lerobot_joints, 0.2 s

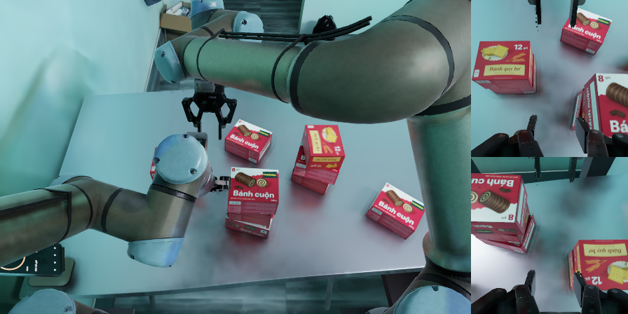R joints -48 -125 -78 -86 107 43, 494 70 198, -43 2 -90, 5 100 0, 48. L joints -109 -78 -149 -19 97 -194, 324 80 200, 42 -3 -91, -5 -100 0, 48. Camera -111 8 884, 61 -1 -79, 0 -100 0
{"right_j1.pos": -48.1, "right_j2.pos": -124.6, "right_j3.pos": -78.5, "right_j4.pos": -86.0, "right_j5.pos": 107.0, "right_j6.pos": 42.7, "right_grip.pos": 55, "left_j1.pos": -109.1, "left_j2.pos": -77.8, "left_j3.pos": -149.2, "left_j4.pos": -19.4, "left_j5.pos": 96.7, "left_j6.pos": -193.9, "left_grip.pos": 55}

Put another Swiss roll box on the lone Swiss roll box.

{"right_j1.pos": -48.3, "right_j2.pos": -122.2, "right_j3.pos": -81.2, "right_j4.pos": -85.4, "right_j5.pos": 106.9, "right_j6.pos": 42.5, "right_grip.pos": 55, "left_j1.pos": -112.0, "left_j2.pos": -77.9, "left_j3.pos": -148.0, "left_j4.pos": -20.8, "left_j5.pos": 98.0, "left_j6.pos": -196.6, "left_grip.pos": 55}
